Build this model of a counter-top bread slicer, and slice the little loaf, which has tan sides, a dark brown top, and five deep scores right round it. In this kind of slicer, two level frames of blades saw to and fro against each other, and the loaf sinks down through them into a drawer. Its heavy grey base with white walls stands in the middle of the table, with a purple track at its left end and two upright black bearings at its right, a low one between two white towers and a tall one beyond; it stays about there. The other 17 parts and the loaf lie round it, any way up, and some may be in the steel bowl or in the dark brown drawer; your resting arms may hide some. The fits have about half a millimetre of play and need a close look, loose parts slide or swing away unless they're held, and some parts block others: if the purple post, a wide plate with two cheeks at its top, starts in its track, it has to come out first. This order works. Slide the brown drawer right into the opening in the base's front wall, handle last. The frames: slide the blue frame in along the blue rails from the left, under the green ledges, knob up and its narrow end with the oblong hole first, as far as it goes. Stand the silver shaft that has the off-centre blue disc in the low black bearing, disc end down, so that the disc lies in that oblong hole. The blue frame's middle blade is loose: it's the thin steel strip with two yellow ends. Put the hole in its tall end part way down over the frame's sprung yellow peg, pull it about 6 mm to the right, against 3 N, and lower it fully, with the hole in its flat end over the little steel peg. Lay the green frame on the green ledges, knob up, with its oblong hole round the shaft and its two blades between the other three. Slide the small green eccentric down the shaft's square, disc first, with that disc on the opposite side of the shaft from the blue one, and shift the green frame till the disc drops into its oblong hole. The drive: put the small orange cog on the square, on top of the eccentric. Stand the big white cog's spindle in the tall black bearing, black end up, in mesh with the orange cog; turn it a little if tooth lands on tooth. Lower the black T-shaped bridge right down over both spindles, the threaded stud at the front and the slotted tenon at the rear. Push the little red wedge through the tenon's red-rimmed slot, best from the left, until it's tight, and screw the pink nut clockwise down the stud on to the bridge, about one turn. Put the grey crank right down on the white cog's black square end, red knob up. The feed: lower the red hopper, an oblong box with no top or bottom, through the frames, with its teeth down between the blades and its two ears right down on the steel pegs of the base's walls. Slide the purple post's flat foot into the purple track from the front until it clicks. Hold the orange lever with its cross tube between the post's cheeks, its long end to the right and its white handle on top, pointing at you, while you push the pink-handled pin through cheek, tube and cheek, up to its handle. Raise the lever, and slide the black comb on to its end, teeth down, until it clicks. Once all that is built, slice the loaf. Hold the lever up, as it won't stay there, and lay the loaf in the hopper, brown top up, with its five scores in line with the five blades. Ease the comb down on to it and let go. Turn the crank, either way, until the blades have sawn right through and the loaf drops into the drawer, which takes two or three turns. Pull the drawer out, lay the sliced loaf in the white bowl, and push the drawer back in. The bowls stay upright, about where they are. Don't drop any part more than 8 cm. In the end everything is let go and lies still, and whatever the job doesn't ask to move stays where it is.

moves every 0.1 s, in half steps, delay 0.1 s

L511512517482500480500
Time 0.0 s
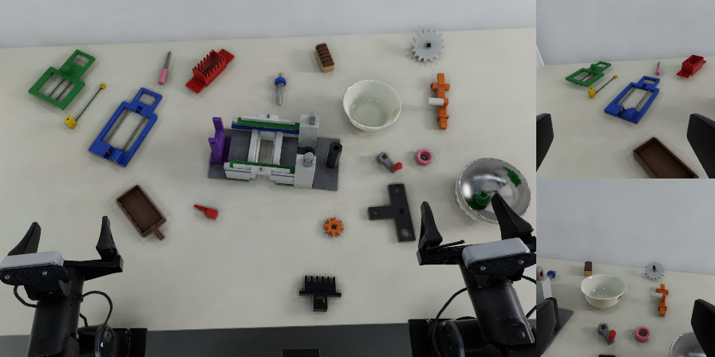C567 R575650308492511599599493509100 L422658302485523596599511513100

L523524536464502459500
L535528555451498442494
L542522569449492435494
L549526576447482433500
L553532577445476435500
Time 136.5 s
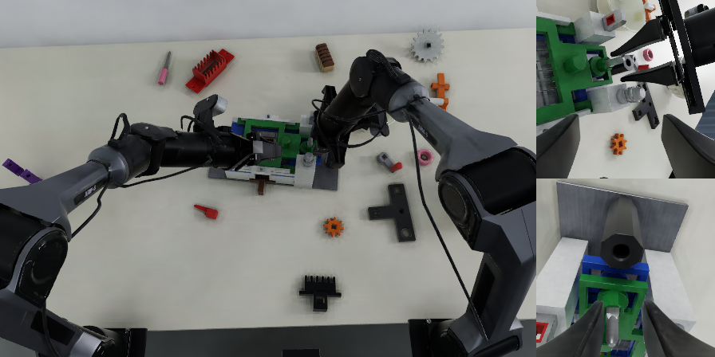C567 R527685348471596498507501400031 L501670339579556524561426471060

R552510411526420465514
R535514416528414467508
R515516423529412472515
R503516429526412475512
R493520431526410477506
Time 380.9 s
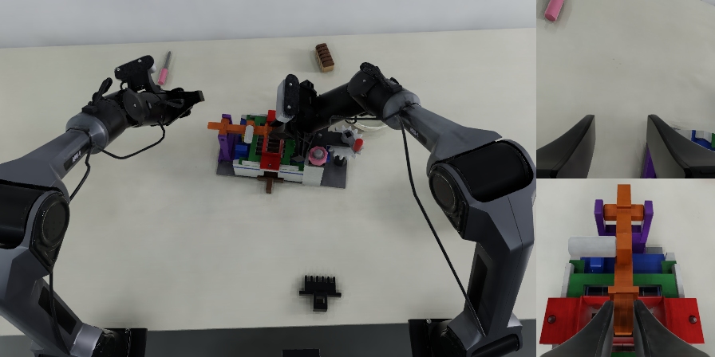C567 R502681357429570510513499599014 L453682375519581556595471509035

L424566621500520537500
L422566620502520537500
L422566620502518537500
L449550575500512527500
L475532531497506514500
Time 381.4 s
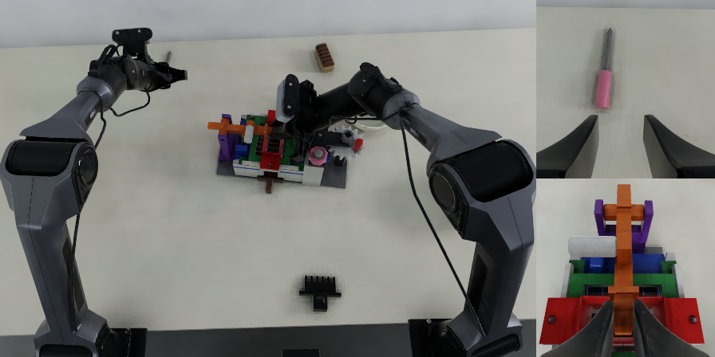C567 R502681357429570510513499599014 L438693401506581558600496496033

L496520501495502505500
L503514497
L503514497
L503514497
L503512497
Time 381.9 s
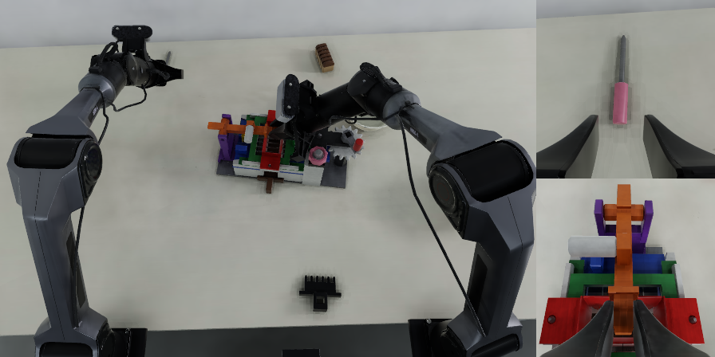C567 R502681357429570510513499599014 L435695404503581558600501494033

L505508497
L504504499
hold
hold
hold
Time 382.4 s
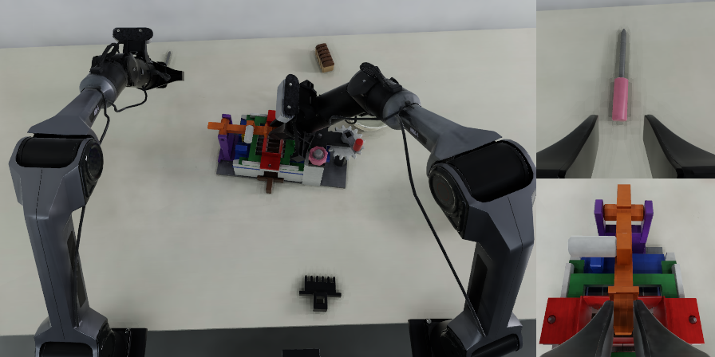C567 R502681357429570510513499599014 L435696403503582557600500494033

L500516510498504500500
L498528520498508500500
L500532520498510500500
L499530516498506500500
L497524516
L495518515
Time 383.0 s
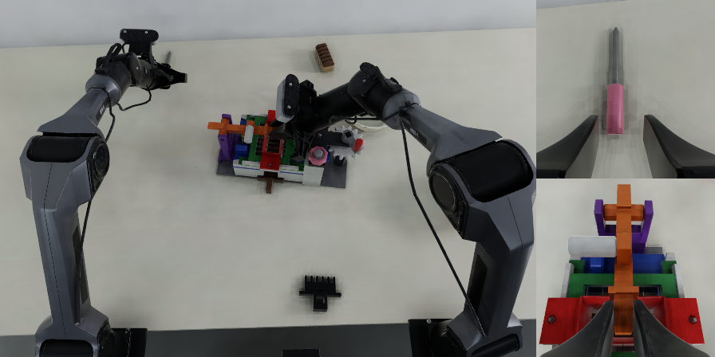C567 R502681357429570510513499599014 L436701407506583556599501489033

L495516513
L495514511
L494510507
L496510507
L496510507
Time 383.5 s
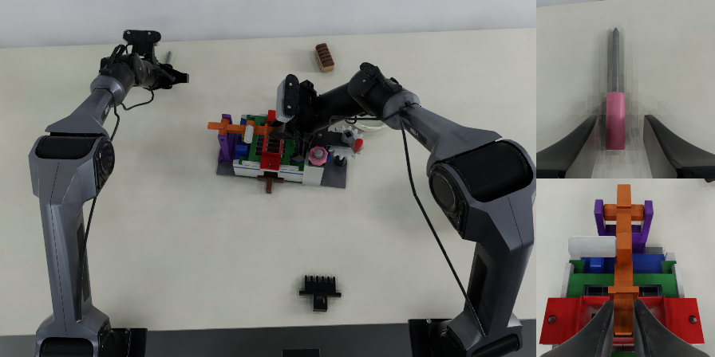C567 R502681357429570510513499599014 L437705409506583555599501489033

L496510507
L495508505
L495504503
L496500501
L496498501
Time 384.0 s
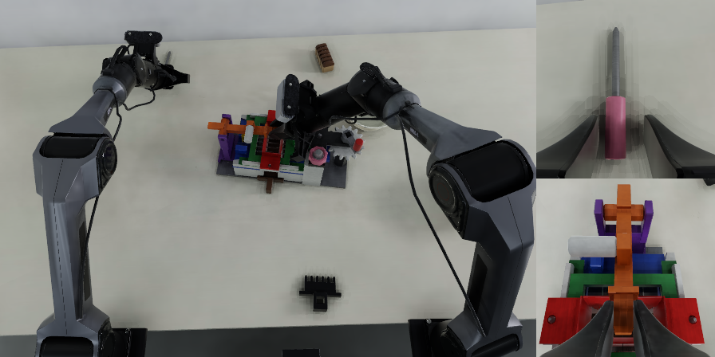C567 R502681357429570510513499599014 L437707410506583555599501489033

L496498501
L496498501
L496500499
L496500499
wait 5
L500500500500500500468
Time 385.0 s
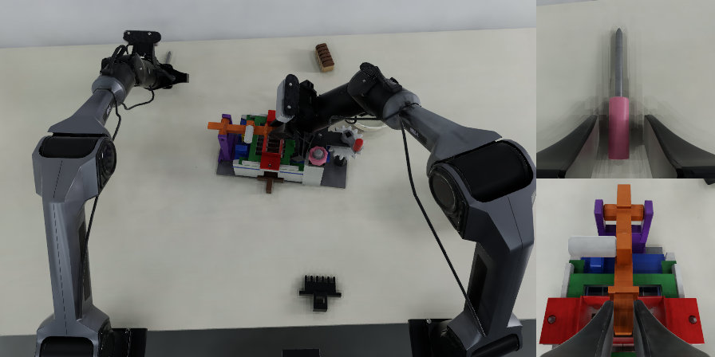C567 R502681357429570510513499599014 L436706410506583556599500489033

L500500500500500500468
L500500500500500500483
L500500500500500500488
L500500500500500500488
L500500500500500500488
L500492498
L500484498
L500466498
L500446498
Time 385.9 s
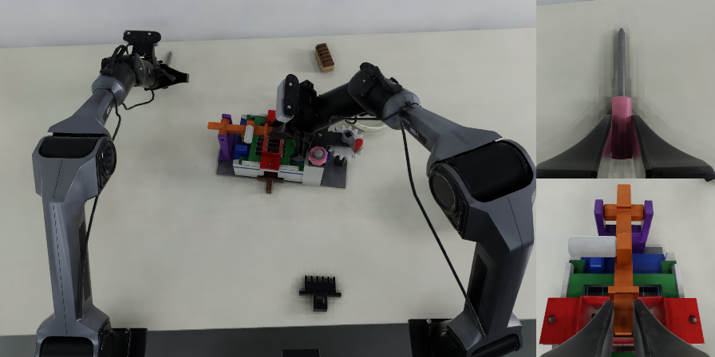C567 R502681357429570510513499599014 L436706410506583555599500489013

L500450500
L499460504
L498472508
L499478506
L499478506
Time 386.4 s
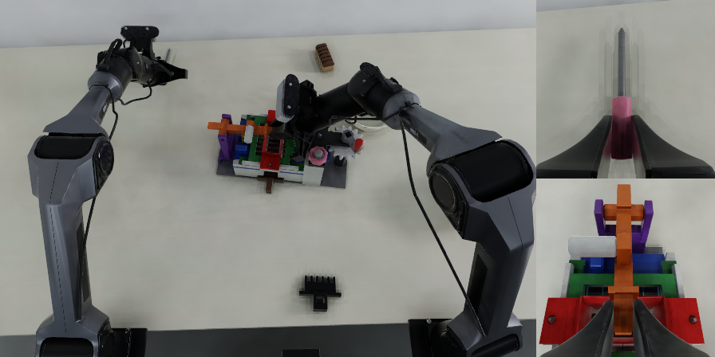C567 R502681357429570510513499599014 L436702409506584554599499490013

L498478508
L499482506
L499486504
L500494502
hold
hold
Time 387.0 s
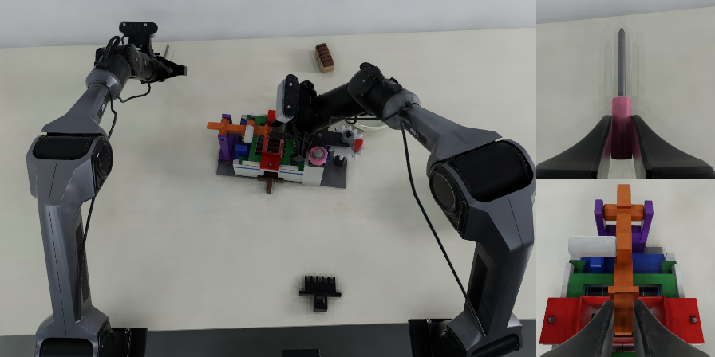C567 R502681357429570510513499599014 L436700410506583555599500489013

hold
L518490457498494502490
L535480414495490505490
L549472378497488505490
L568470366501492506490
L570470360503494503490
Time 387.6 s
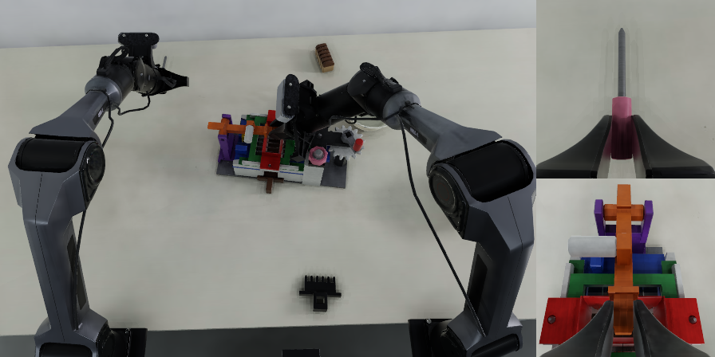C567 R502681357429570510513499599014 L439695396499585553600503496013

L566472359
L566476359
L566480357
L567486355504506499490
L567490353504508499490
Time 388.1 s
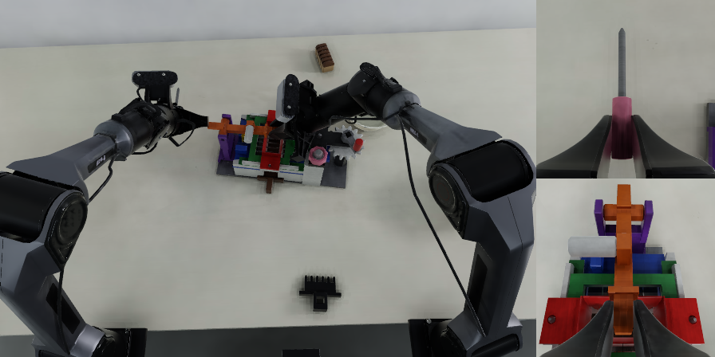C567 R502681357429570510513499599014 L452688366496583555600505499013

L565492353505510497490
L563492354507510497490
L558494355509512496490
L552494356511512496490
L546500395509508496490
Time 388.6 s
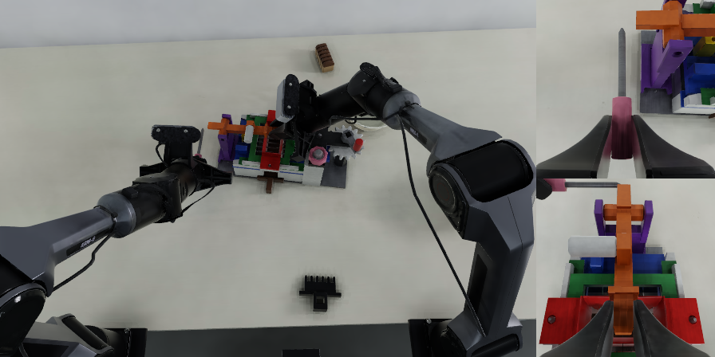C567 R502681357429570510513499599014 L466683337505580560600501491014

L545504436509506498490
L531506488
L518508518
L508512520
L501514513499500506490
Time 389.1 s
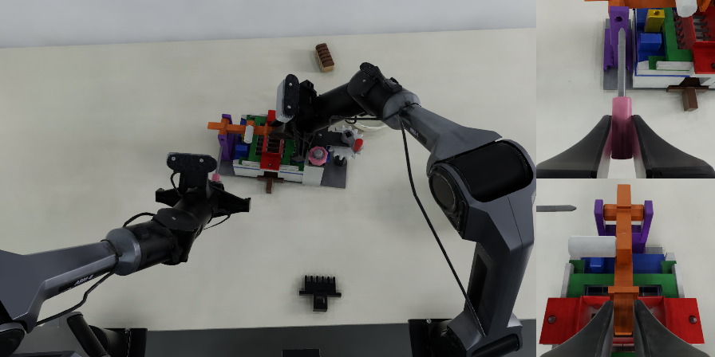C567 R502681357429570510513499599014 L475682329510576564599497487014

L497514503497502505490
L496514499497502505490
L497514497497502505490
L497514497497502505490
L497512497
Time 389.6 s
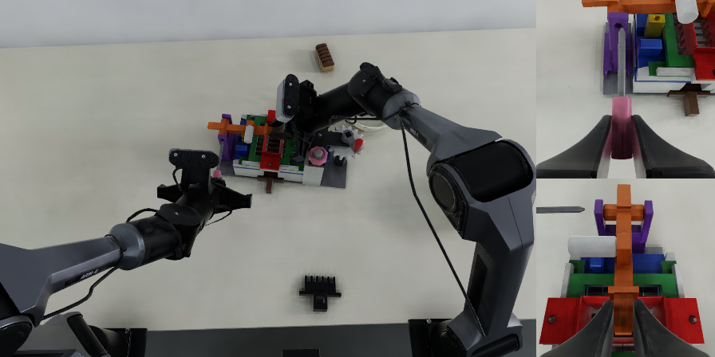C567 R502681357429570510513499599014 L475682330510576564599498487014

L498508498
L498504498
hold
hold
hold
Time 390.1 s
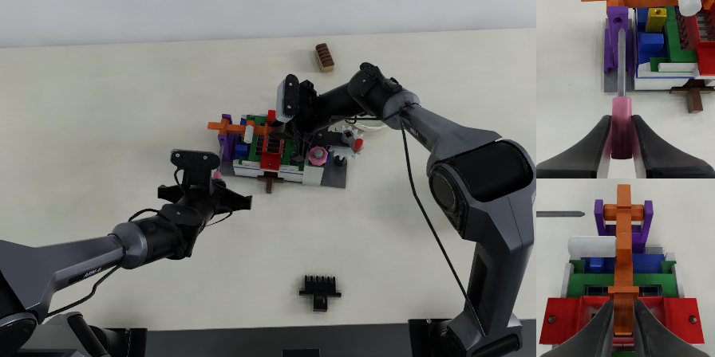C567 R502681357429570510513499599014 L475683330509577564599500486014

L497502505496498501490
L496500509493498503490
L498500510494498501490
L501498506
hold
hold
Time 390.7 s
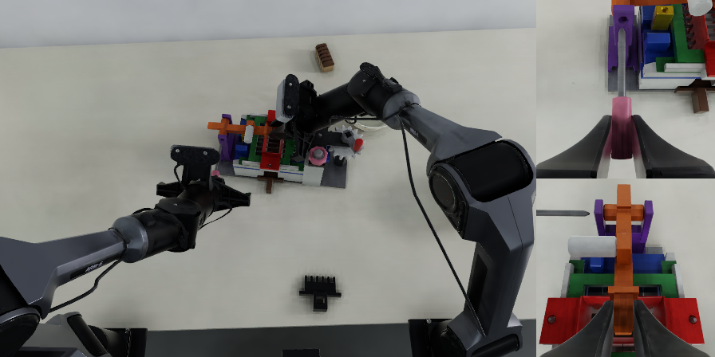C567 R502681357429570510513499599014 L474684331507579561599501487014

hold
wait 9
L501500506
L502500511
L503500513
L503498513
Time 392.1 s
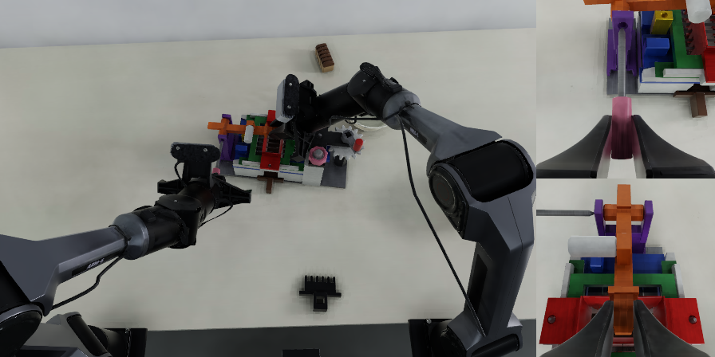C567 R502681357429570510513499599014 L474684332508579561599500487014

L500500508
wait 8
L500500502
L501500506
L502500511
L501500513
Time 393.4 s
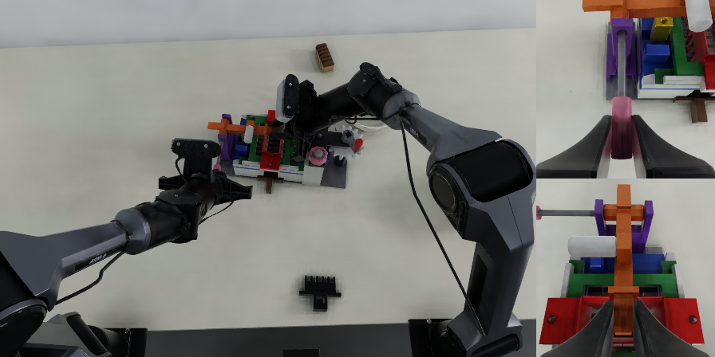C567 R502681357429570510513499599014 L475683334508579561599500487014

L501502513
L501500513
L502500511
L500500510
L500502510
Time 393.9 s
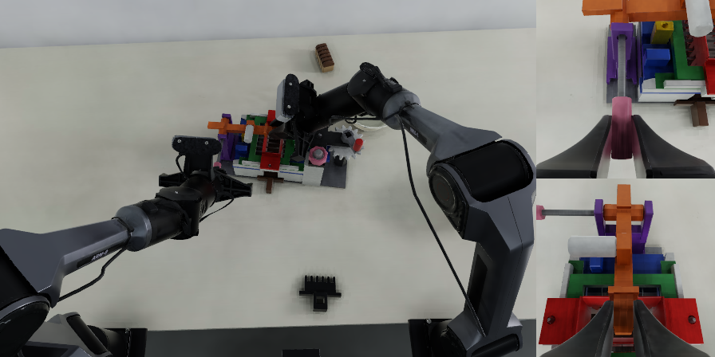C567 R502681357429570510514499599014 L475683335508579561599500487014

L500502510
L500500510
L500500510
L500500510
L500500510
L500500510
L500500510
L500500510
L500500510
L500500510
L499500504
L498500500
L497500497
L498500491
L497502485
L497502485
L495502487
L496500489
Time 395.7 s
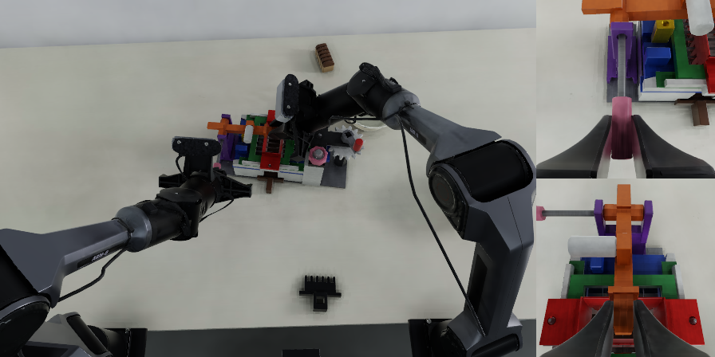C567 R502681357429570510513499599014 L475684335508579561599500488014

L496500489
L496500489
L496500489
L495500493
L497500495
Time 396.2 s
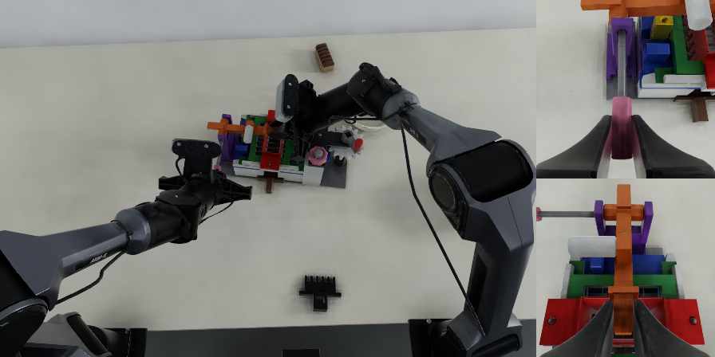C567 R502681357429570510513499599014 L475684334508579561599500487014

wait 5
R502498498
R504498499
R504498499
R504500499
R504500499
R504498499
R504498499
hold
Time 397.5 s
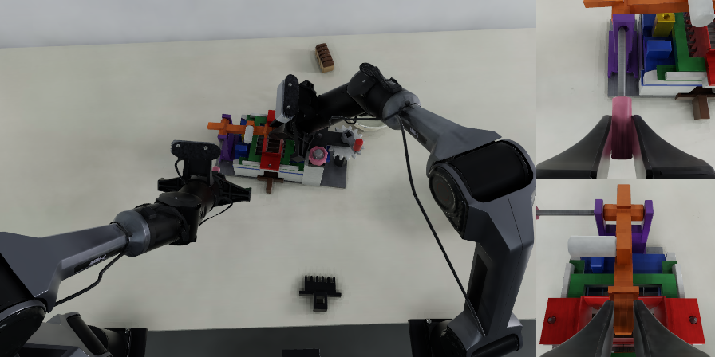C567 R502681357429570510513500599014 L474684333507579561599501487014

hold
hold
hold
hold
hold
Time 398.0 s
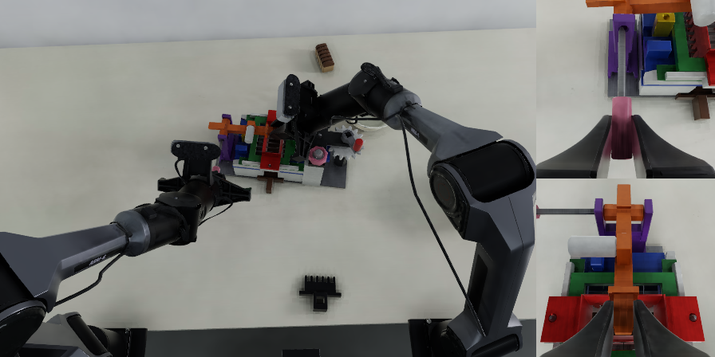C567 R502681357429570510514500599014 L474684333507579561599501487014

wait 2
L501498504
L503498507498500502490
L504498511
L503498515
L502500517
L502504519
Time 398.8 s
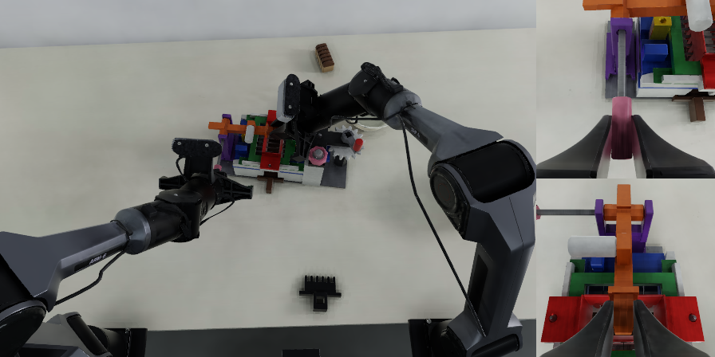C567 R502680357429570510514500599014 L475683334507579561599500488014

L504504521
L504502521
L503502515
L504502511
L504502509
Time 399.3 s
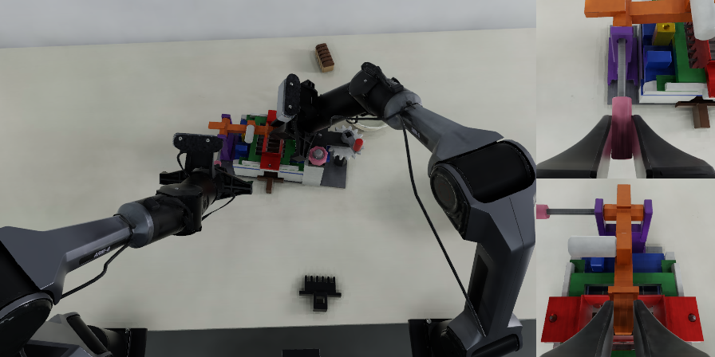C567 R502680357429570510514500599014 L475683336506579560599501488014

L504502509
L504502509
L504502509
L503502507
L503502503
hold
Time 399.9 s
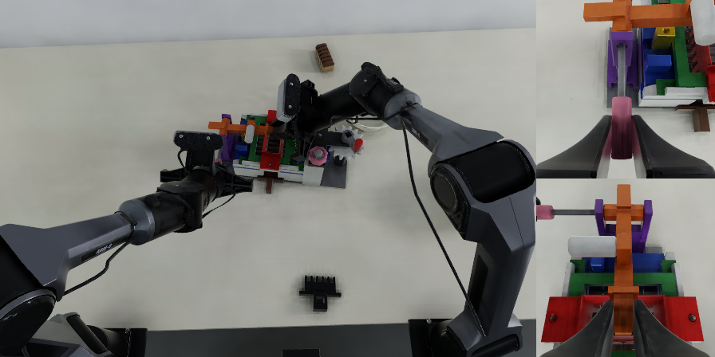C567 R502680357429570510514500599014 L475683337507579560599501488014

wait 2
L500502508
L500502518
L500502527
L502502527
L501502523
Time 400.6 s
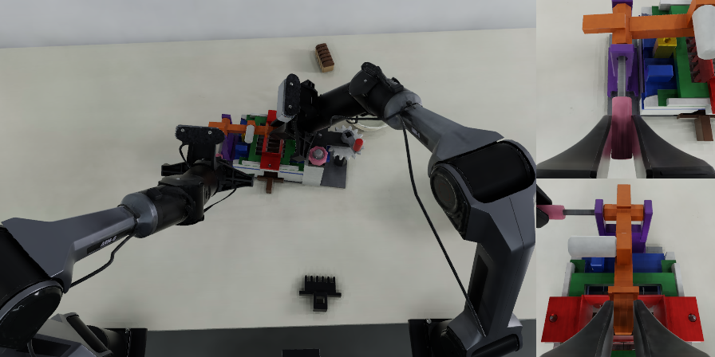C567 R502680357429570510514500599014 L475683340507579561599502487014

L501502513
L500502510
L501502513
L499502512
L499502512
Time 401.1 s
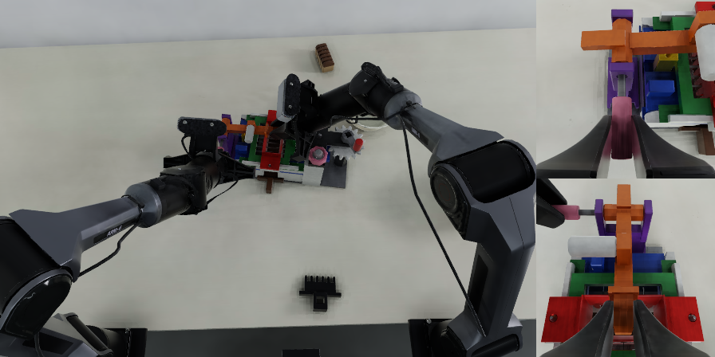C567 R502680357429570510514500599014 L476683344506579561599502487014

L501502513
L500502508
hold
hold
hold
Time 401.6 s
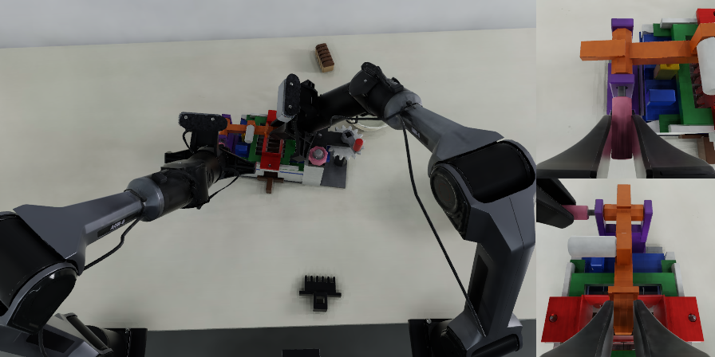C567 R502680357429570510514500599014 L476683346506579561599502487014

L499502504500500498490
L502502511
L502502511
L501502515
L501502515
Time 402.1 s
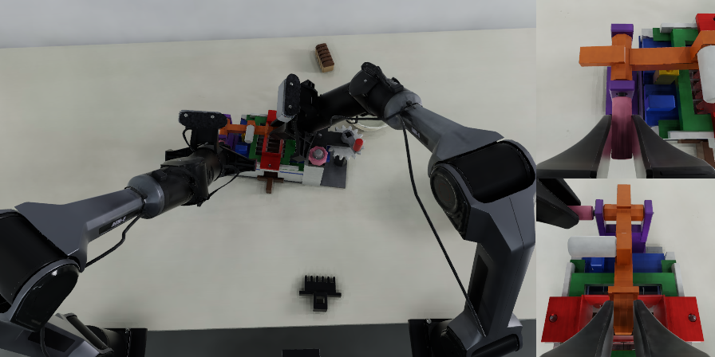C567 R502680357429570510514500599014 L476683347507579561599501487014

L501502515
L500502508
L500502508
L500502508
L500502508
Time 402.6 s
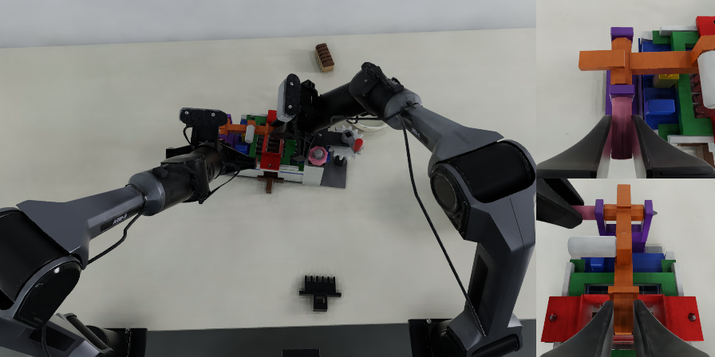C567 R502680357429570510514500599014 L477683348507579561599500487014

L500502508
L500502508
L500502508
L500502508
L500502508
L498502508
L500502508
L500502508
L500502508
L500502508
L498502508
L500502508500502500516
L500502508500502500516
L500502508500502500513
hold
L501498496
hold
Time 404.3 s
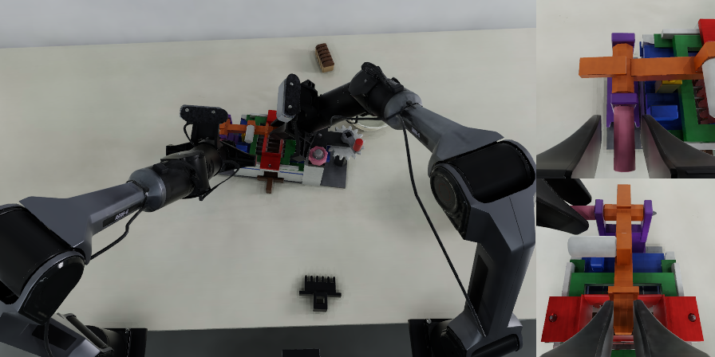C567 R502680357429570510514500599014 L476684350507579560599501487029

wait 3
L500492492
L499484485
L496466472
L490454461
L493466468
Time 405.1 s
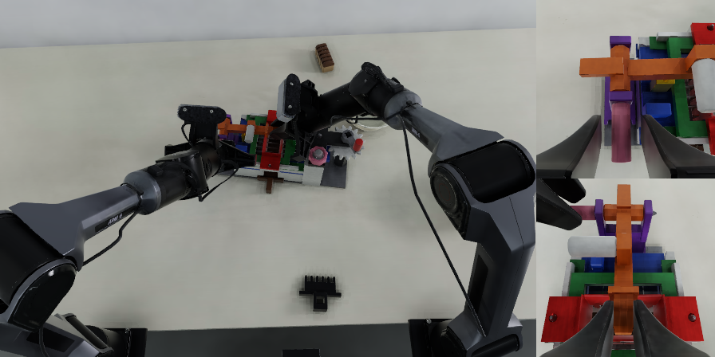C567 R502680357429570510514500599014 L477680348509579561599499486029

L493484478
L500492492493498496509
L508490500484498488509
L513484505480498481500
L516480512478498477495
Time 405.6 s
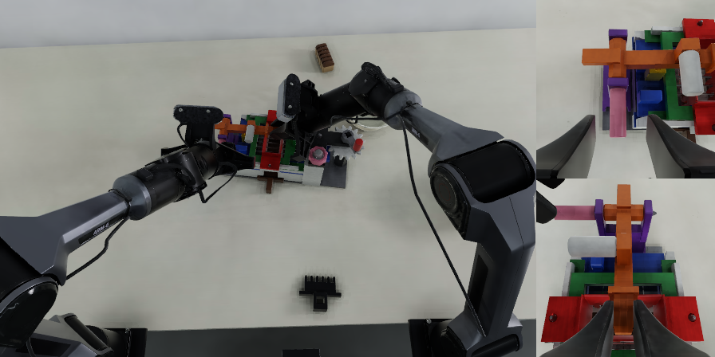C567 R502680357429570510514500599014 L477677345511582557599495487037

L514482509477500474495
L516486510475502472500
L517488508474504470500
L519490508472506467500
L521490507472510461500
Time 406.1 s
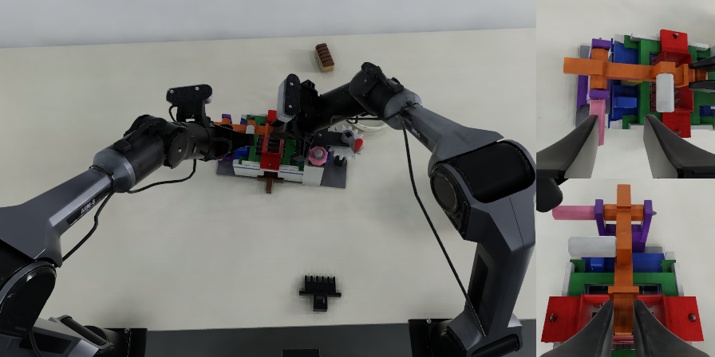C567 R502680357429570510514500599014 L480673347528586544596474490033

L523490507473512457500
L525488508475516447500
L527484508474518439500
L521488505483516455500
L516490500491510474500
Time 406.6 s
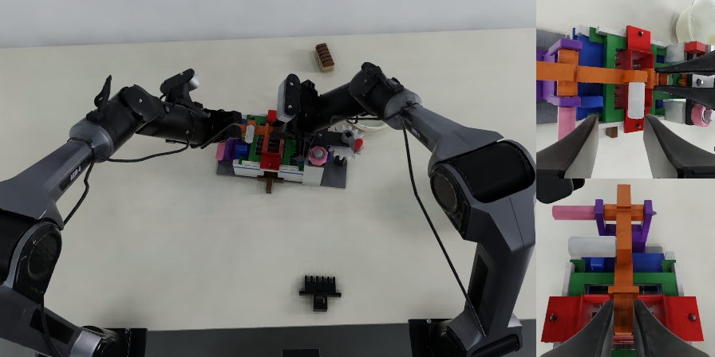C567 R502680357429570510514500599014 L483671350558577526581442492033

L511496498496506491500
L507500495
L507502495
L505502495
L505502497
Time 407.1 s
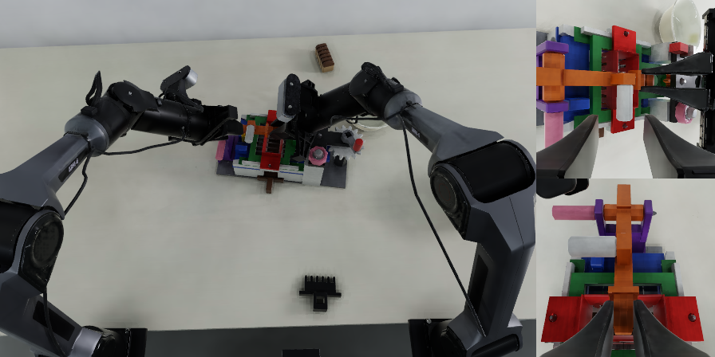C567 R502680357429570510514500599014 L485670350564574523577437491033

L503500497
hold
hold
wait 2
L513514505
L525526509
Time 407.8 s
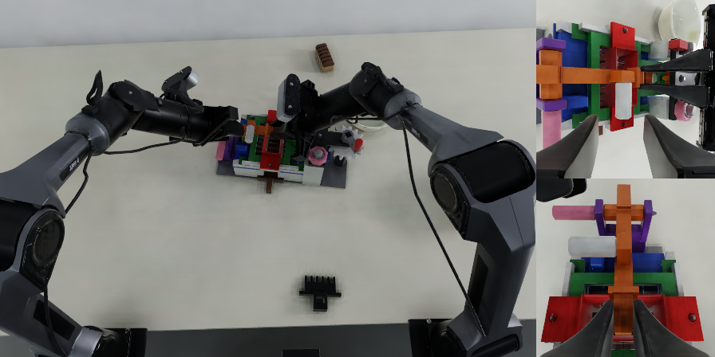C567 R502680357429570510514500599014 L485670350564574522576436491033

L524526511
L522524511
L520520513
L518518512
L516516512
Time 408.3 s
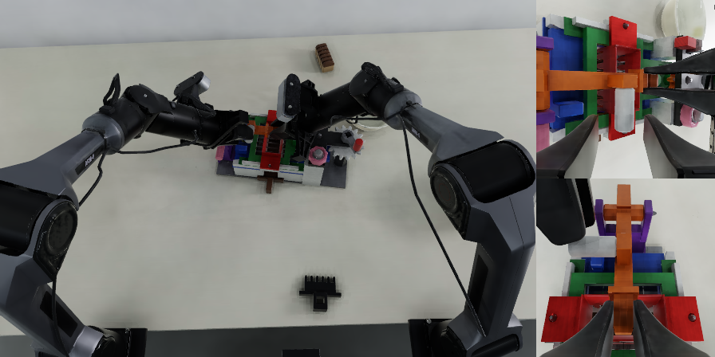C567 R502680357429570510514500599014 L489676350564574520576436491033

L512512509
L512512509
L512512509
L512510509
L507506508
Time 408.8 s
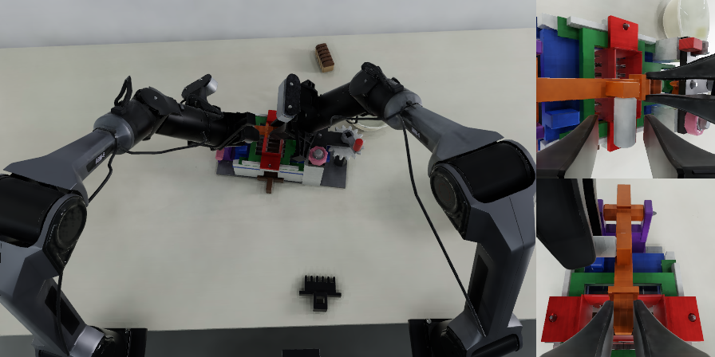C567 R502680357429570510514500599014 L492678351564574520576436491033

L503502507
L501500506
L501500506
L501500504502498498468
L501500504502498498468
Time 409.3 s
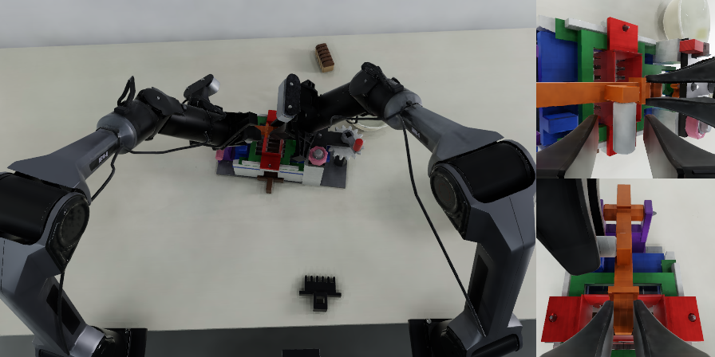C567 R502680357429570510514500599014 L493679352564574521576436491026

L500502500502498500483
L498502500500498500487
L498502500500498500487
L498502500500498500487
L498502502
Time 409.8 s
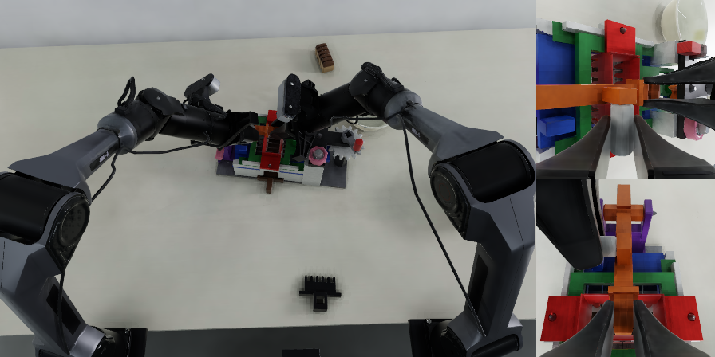C567 R503680357429570510514499599014 L493679352565573521576435490015

L498502502
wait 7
R500500500500500500516
R500500500500500500516
R500500500500500500513
hold
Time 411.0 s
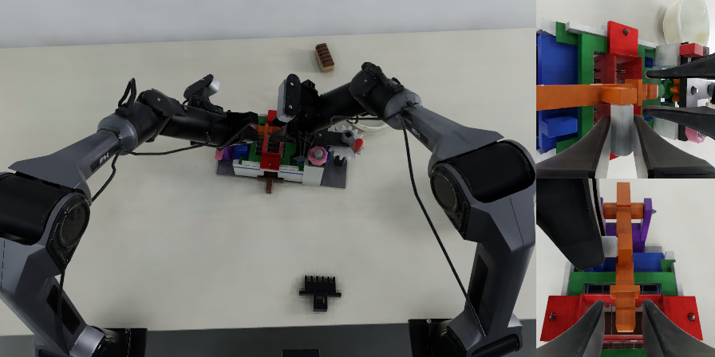C567 R503680357429570510513499599028 L493679352564573522576436492015

L504498499
L502498498
L502498498
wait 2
R506494499
R513488499
R528472496
R542460495
R538468496
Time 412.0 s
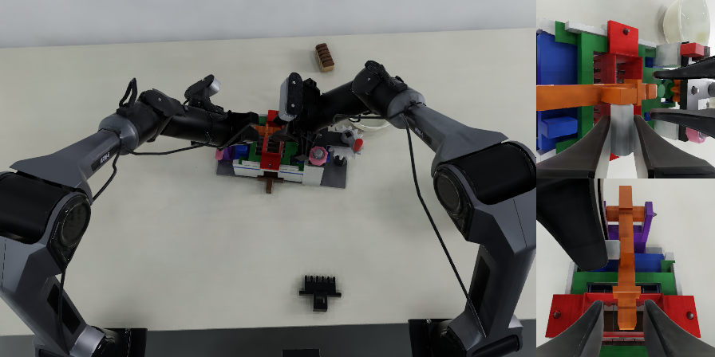C567 R504678357429570510513499599029 L493679352564573522576436491015

R523484497
R520506447506478481500
R523518396516456463500
R526526364524436454500
R524530354527426451500
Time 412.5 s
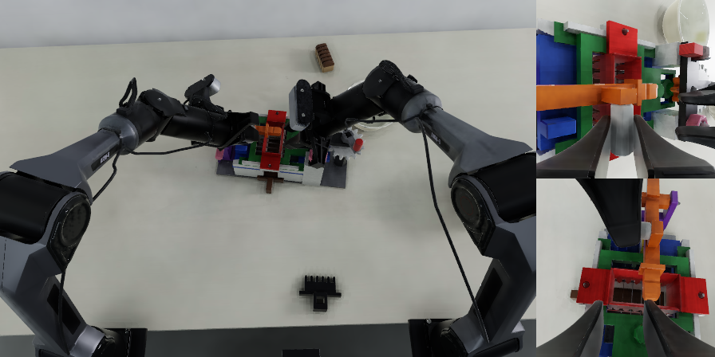C567 R509676347436577505500494600029 L493679352565573522576436491015

R527534359529424453508
R530536363528424455508
R531536368529424459511
R532536372531422462507
R531536376532422464500 L489482502
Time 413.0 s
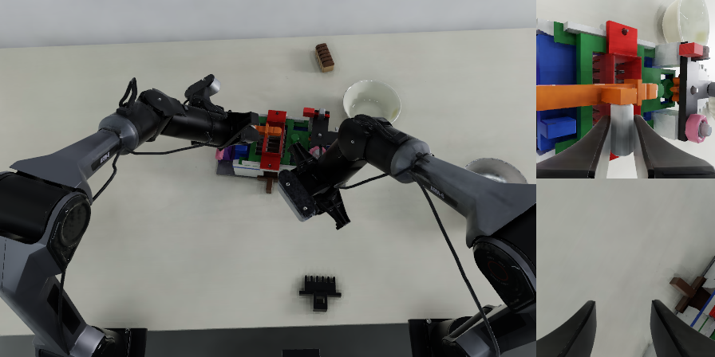C567 R514683315464593490445487582041 L493679352565573522576436491015

R531536376532420466500 L477466503
R531536376529420470500 L479468504
R529536377526420473500 L485476503
R529536379526420475500 L492488500
R529534379526418477500 L496492499
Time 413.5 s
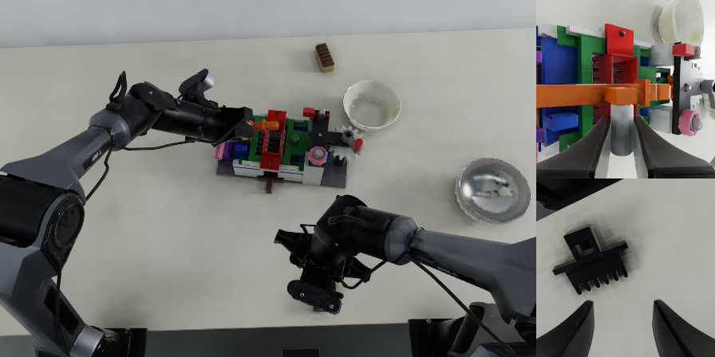C567 R521690286491599495406494534042 L491676352565573521575435491015

R519522424519446486500 L496492501
R509510469511474494500 L496492501
R498502500506494501500 L498494502
R497502505
R497502505
